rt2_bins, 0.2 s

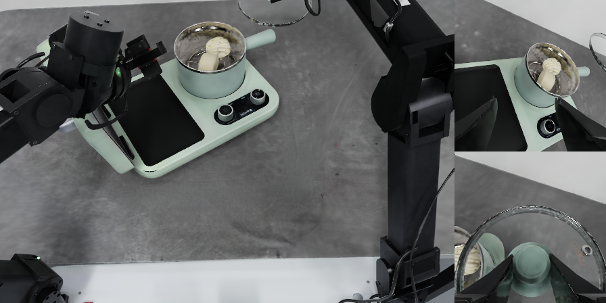R 561 -136 241, 65 30 -70, 41 -91 -1, 30. L 325 126 277, 82 -17 -54, 10 -90 43, 51. Camera -158 -13 752, 54 -1 -84, -4 -100 -1

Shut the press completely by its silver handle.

0 128 128 128 128 128 128 230 114 140 135 114 116 141 106
